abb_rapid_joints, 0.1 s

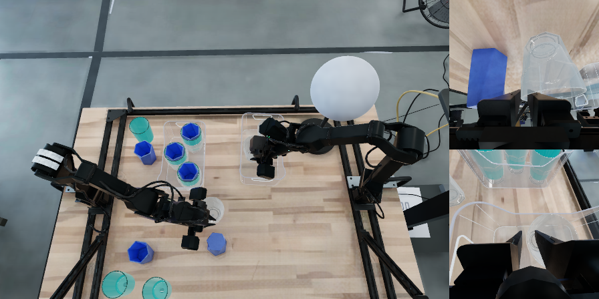R joints -22 97 54 -13 -5 -16, 136 -82 85, 13 57 -81, 99 -10 9, 21. L joints -17 95 41 11 -10 -3, -94 64 81, -5 -75 -66, 99 -14 9, 9. Camera -285 20 1018, 43 0 -90, -1 -100 -1
T_ROB_R: MoveAbsJ [-21.6,96.6,53.8,-12.6,-4.8,-15.7], vmax, fine, tool0;
T_ROB_R: g_MoveTo 20.9;
T_ROB_L: MoveAbsJ [-17.2,94.8,41.2,11.5,-10.3,-2.8], vmax, fine, tool0;
T_ROB_L: g_MoveTo 9.0;

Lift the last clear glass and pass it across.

T_ROB_R: g_MoveTo 21.9;
T_ROB_L: MoveAbsJ [-17.0,94.9,41.1,11.1,-9.9,-2.9], vmax, fine, tool0;
T_ROB_L: g_MoveTo 0.0;
